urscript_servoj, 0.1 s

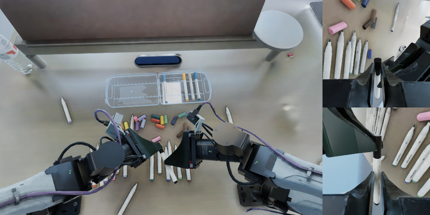R joints 55 73 25 20 -23 62, 115 -30 105, 14 89 -44, 19 -46 -87, 11. L joints -65 77 30 15 -10 -90, 154 9 104, 50 -69 -52, 22 -48 85, 11. Camera 80 4 646, 35 -3 -94, -5 -100 1
servoj([0.9573, 1.2821, 0.4350, 0.3472, -0.4033, 1.0894]) # right
rq_move(223) # right
servoj([-1.1381, 1.3496, 0.5289, 0.2675, -0.1698, -1.5640]) # left
rq_move(223) # left

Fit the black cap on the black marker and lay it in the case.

servoj([0.9537, 1.2664, 0.4460, 0.3376, -0.3922, 1.0885]) # right
rq_move(255) # right
servoj([-1.1418, 1.3396, 0.5286, 0.2812, -0.1595, -1.5669]) # left
rq_move(168) # left
